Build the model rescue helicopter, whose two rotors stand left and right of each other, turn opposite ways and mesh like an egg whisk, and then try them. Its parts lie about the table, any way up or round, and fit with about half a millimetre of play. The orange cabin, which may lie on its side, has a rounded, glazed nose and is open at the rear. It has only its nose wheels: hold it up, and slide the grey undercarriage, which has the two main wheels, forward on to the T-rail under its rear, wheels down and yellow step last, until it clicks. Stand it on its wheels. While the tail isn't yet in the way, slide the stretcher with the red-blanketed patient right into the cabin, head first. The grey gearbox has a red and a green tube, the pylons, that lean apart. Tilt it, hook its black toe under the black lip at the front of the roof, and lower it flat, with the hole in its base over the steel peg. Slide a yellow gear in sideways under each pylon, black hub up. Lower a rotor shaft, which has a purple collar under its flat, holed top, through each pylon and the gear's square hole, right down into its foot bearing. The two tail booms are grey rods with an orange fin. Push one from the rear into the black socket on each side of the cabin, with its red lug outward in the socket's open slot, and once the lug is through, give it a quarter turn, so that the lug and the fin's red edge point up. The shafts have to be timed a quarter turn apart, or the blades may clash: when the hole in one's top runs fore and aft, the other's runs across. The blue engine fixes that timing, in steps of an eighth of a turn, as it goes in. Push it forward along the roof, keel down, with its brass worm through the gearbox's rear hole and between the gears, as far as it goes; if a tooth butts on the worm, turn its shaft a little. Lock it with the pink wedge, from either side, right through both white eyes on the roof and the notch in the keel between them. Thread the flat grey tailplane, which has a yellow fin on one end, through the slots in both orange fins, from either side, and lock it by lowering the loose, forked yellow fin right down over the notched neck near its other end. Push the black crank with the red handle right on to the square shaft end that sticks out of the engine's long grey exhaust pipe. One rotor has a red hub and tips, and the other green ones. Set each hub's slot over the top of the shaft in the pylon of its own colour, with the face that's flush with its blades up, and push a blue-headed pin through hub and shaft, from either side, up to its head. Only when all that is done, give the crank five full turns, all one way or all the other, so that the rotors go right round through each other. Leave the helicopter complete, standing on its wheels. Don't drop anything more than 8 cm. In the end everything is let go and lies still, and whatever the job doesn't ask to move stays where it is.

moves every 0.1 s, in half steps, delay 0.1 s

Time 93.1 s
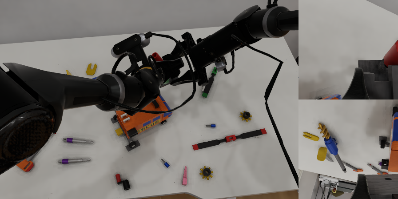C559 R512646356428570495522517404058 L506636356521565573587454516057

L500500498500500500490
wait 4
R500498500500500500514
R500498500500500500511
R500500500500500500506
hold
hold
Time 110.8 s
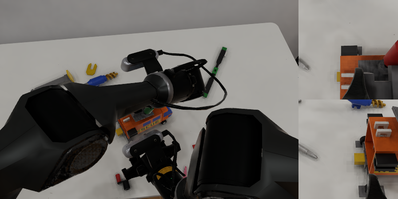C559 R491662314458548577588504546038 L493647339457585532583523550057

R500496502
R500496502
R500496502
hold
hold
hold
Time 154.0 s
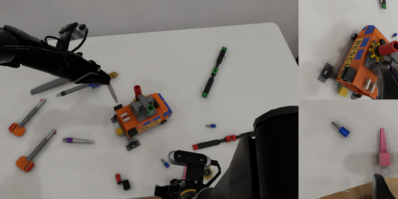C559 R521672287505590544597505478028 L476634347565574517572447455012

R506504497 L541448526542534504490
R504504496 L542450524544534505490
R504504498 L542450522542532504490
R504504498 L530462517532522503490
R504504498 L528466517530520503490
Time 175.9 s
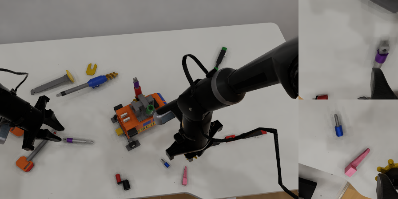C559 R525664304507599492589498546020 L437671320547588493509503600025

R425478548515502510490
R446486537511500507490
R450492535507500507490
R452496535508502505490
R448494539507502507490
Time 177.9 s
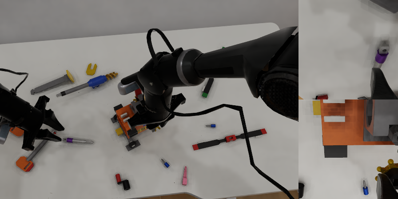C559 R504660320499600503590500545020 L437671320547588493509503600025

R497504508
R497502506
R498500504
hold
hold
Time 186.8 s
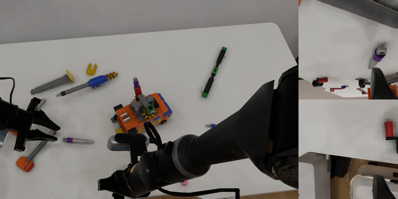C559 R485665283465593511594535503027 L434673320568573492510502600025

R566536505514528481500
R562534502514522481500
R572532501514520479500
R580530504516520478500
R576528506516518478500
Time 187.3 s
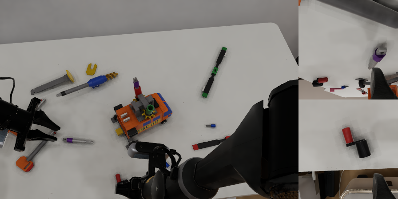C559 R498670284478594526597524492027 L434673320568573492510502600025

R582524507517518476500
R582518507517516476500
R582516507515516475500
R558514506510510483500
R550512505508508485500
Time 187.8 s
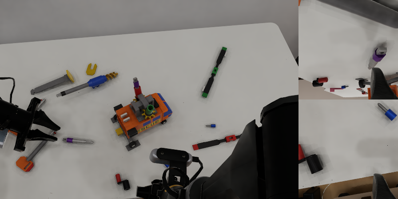C559 R510671286493593537598514484027 L434673320568573492510502600025

R548508503508506485500
R548508503508506485500
R546508503508506485500
R540508502505506486500
R536508502505504488500
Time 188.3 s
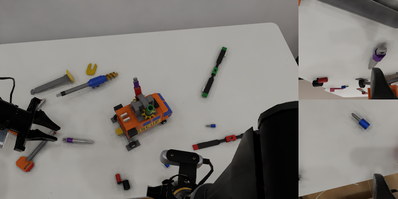C559 R516671286499591541598509481027 L434673320568573492510502600025

R534508502505504488500
R534508502505504488500
R534508502503504488500
R530508501503504490500
R522508500501502492500
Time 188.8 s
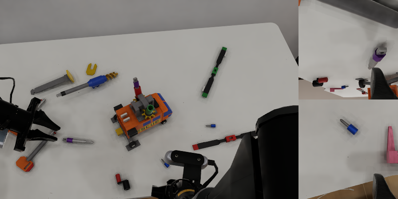C559 R519671287503590544598507480027 L434673320568573492510502600025

R518508500501502492500
R516508500501502494500
R516508500501502494500
R514508499501502494500
R512508499
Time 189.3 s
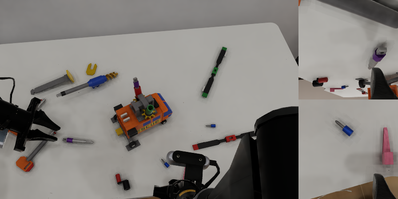C559 R521672287505590544598505479027 L434673320568573492510502600025

R508504499
hold
hold
hold
L519510496500500500511
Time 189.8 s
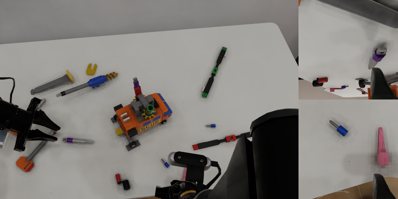C559 R522672287506589544598504479027 L435673320568573492510502600028

L535518496498500500511
L535520494498500500506
L531522493498498502506
L523522494500498504505
L519520496
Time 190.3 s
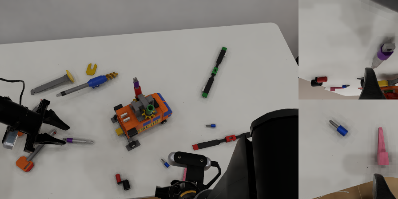C559 R522672287506589544598504479027 L442676320569572491511502599040

L510518497
L502516498
L496520498
L494522499
L494524501
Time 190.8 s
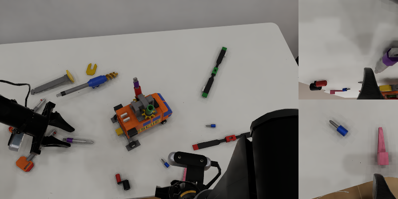C559 R522672287506589544598504479027 L443678319569571490511503599040

L493522505
L493518507
L493512507
L493508505
L493506505
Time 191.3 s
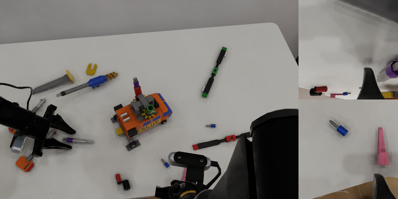C559 R522672287506589544598504479027 L443680319569572490511503599040

L493506505
L494506503
L496504502
hold
hold
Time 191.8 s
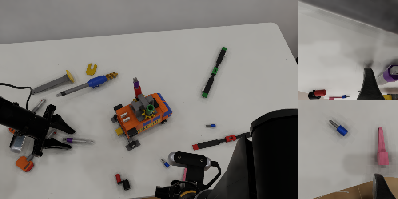C559 R522672287506589544598504479027 L442681320568573491510503599040

hold
L500500500500500500466
L500500500500500500466
L500500500500500500480
L500500500500500500495
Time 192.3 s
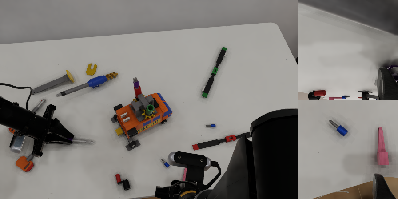C559 R522672287506589544598504479027 L442681320568573491510503599012

L500500500500500500495
L500500500500500500495
L500482498
L500466496
L500450496
L500438496
L501454494
L503470490
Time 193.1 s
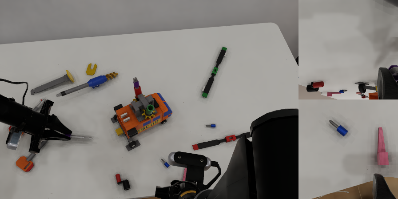C559 R522672287506589544598504479027 L442674321567574494509501600012

L503484488
L503488486
L505488488
L505488488
L503490492
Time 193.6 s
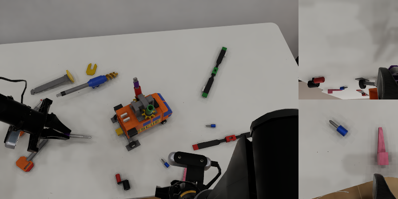C559 R522672287506589544598504479027 L442673320568573492510502600012

L501492494
L500496498
hold
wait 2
L506492503506508505490
L512482503513516507490
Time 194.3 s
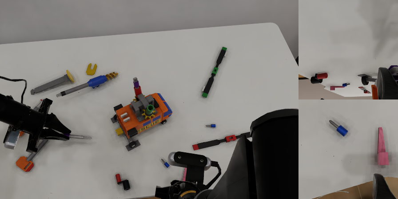C559 R522672287506589544598504479027 L442672319568573491511502599012

L519478506521524512490
L525482509528532517490
L525488511532536521490
L523490510532536521490
L521490512532536521490
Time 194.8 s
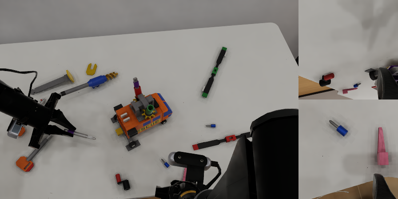C559 R522672287506589544598504479027 L448666321558581490534487593012

L521490514532536519490
L523488514534536520490
L523488514534536520490
L523486514534536520490
L522486516534536518490
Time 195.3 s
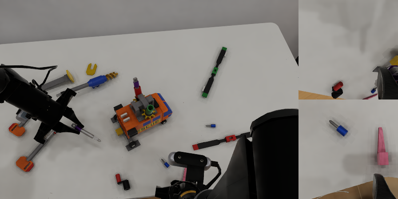C559 R522672287506589544598504479027 L454662323547588494558474578012

L524484519534538518490
L524484519534538518490
L526482519536536518490
L526480519536536518490
L526478519536536518490
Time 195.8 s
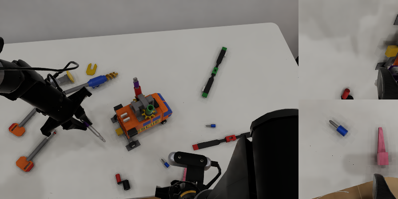C559 R522672287506589544598504479027 L460658325538592502578467554012

L526476521536536518490
L528476521536538518490
L528474519537538516490
L530472519537536516490
L530470519539536516490
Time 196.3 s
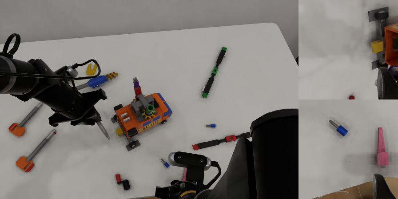C559 R522672287506589544598504479027 L468652327532594512591466524012

L534468520539536516490
L534468520539536516490
L534466520539536514490
L536464520539536514490
L536460518541536514490
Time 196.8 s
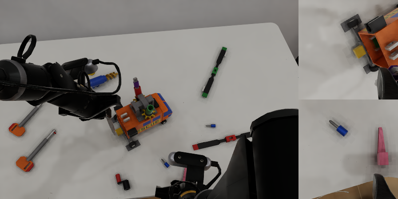C559 R522672287506589544598504479027 L475646328529593524596472496012

L539458516541534514490
L541458516541534514490
L541456514541534512490
L543454513541534512490
L543452513543534513490
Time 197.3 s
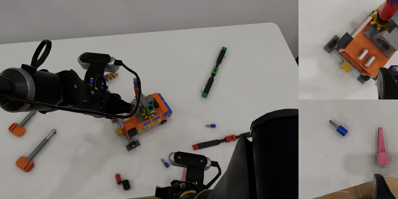C559 R522672287506589544598504479027 L485637328530587538592485463012

L545452511543532511490
L545450511543532511490
L548448507543534511490
L548448505543532509490
L550448503545532509490
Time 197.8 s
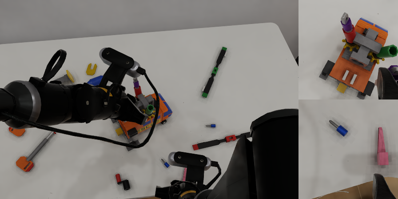C559 R522672287506589544598504479027 L494629326534580550582501443012

L550448501545532509490
L548452501543530509490
L544458503540526506490
L536466504536520506490
L525480509526512503490
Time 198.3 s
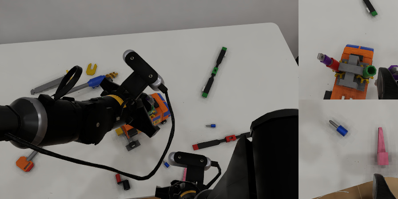C559 R522672287506589544598504479027 L504623323541569559567521429012

L515492512520506500490
L509502513514502499490
L509510513510500499490
L509514511508500499490
L509514511508500499490
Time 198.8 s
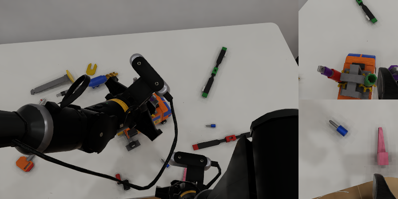C559 R522672287506589544598504479027 L505624323541567561565525428012

L509508509508500499490
L509502509508500499490
L507498509506500499490
L507498509506500499490
L507496509506500499490
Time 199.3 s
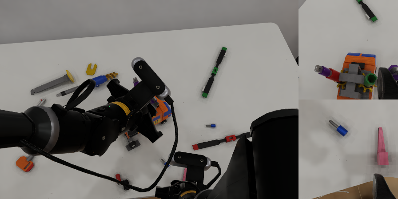C559 R522672287506589544598504479027 L505625323541567562565526428012

L507496509506500499490
L505496509506500499490
L505496507
L504496504
L504496502
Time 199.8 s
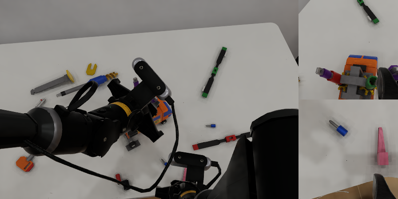C559 R522672287506589544598504479027 L505625324542565563565527429012

L502498502
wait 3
L500504504
L499508508500500498490
L499508510
L497504508
L497502506
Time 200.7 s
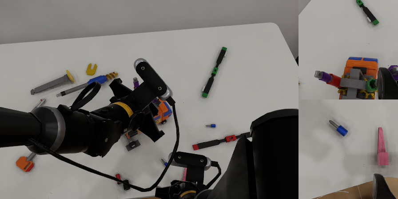C559 R522672287506589544598504479027 L506626325543565563564528428012

L496500504
L496500504
L496500504
L496500504
hold
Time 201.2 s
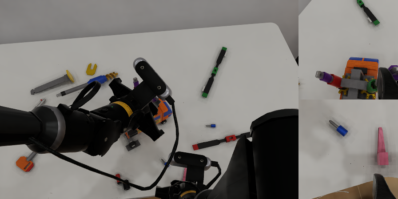C559 R522672287506589544598504479027 L506626325542565564565527429012

hold
hold
hold
L498506500
L498514500
L498518502
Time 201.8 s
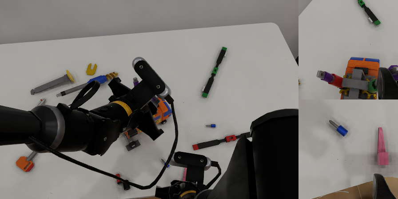C559 R522672287506589544598504479027 L506627326543564564565527429012

L496520502
L496520502
L496520502
L496520500
L494520501
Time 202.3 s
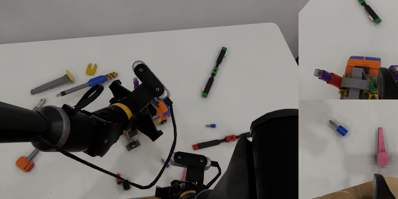C559 R522672287506589544598504479027 L505630326543564564565527429012

L494522501
L494520501
L496518504
L496518504
L496518504
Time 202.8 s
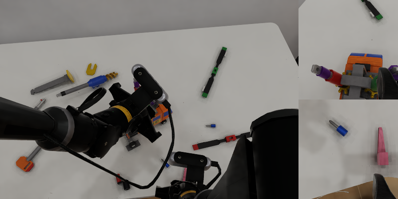C559 R522672287506589544598504479027 L505634327542565563565527429012

L498516504
L498510502
L500506502
hold
hold
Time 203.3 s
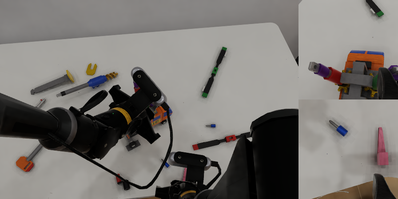C559 R522672287506589544598504479027 L504636328542565563565527429012

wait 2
L498506502500502500490
L498512502
L498514502
L500514504500502500490
L500508502
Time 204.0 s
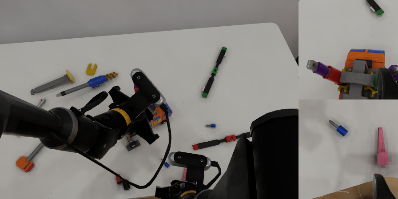C559 R522672287506589544598504479027 L504638328543565563564527428012

hold
hold
hold
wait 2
L500500500500504502490
L500502500
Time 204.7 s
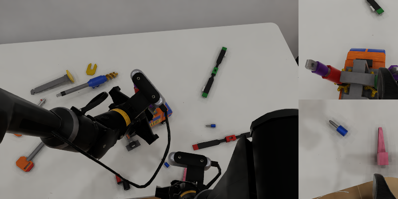C559 R522672287506589544598504479027 L504639328544565563563527428012

L500502500500506502490
L500504500500506502490
L500504500498506502490
L500504500498506502490
L500504500498506502490
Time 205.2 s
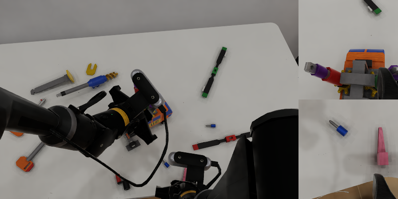C559 R522672287506589544598504479027 L504639328546565561561528425012

L500504500498506504490
L500504502498508504490
L500506502498508504490
L500506500500506502490
L498506500500506502490
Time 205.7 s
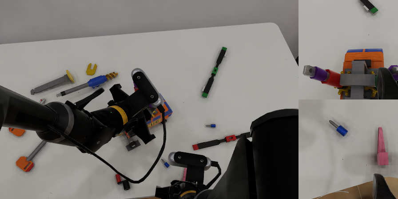C559 R522672287506589544598504479027 L504639328548566559557528423012

L498506500498506502490
L498506502498506502490
L498508502498506504490
L498508502498506504490
L498510500498506504490
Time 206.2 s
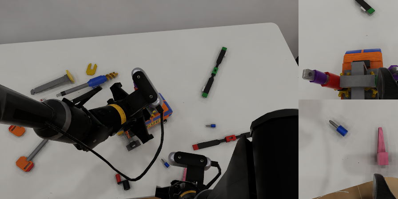C559 R522672287506589544598504479027 L504639328550566556553528420012

L496510500498506504490
L496510500
L496510500
L498510500
L496510500
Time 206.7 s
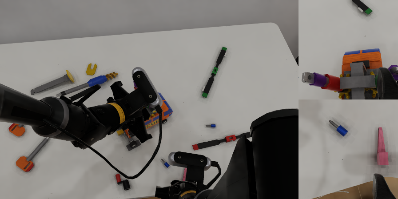C559 R522672287506589544598504479027 L504639329551566555551528419012

L496510500
L496510498
L496508498
L496508498
L496508498
L496508498
L498506498
L498506498
L498506498
L496506496
L496506496
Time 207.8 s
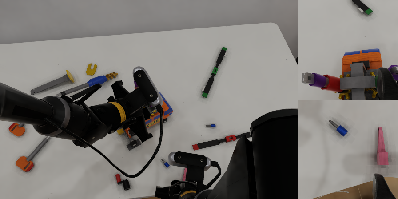C559 R522672287506589544598504479027 L504640329551566555551528419012

L498502498
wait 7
L498500498500500500514
L498500498500500500510
L498500498500500500506
L504494502
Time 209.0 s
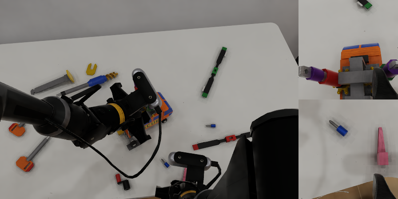C559 R522672287506589544598504479027 L503642328549568554551528418022

L506492505
L506492503
L499482494
L489474487
L482464480
L480456482
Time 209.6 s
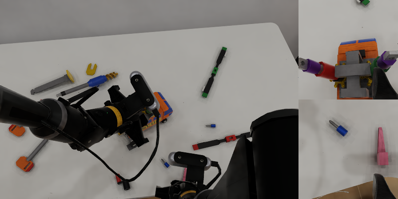C559 R522672287506589544598504479027 L501640326549569553550528418022

L489464491
L496476498
L502484502
L502488502
L502488502
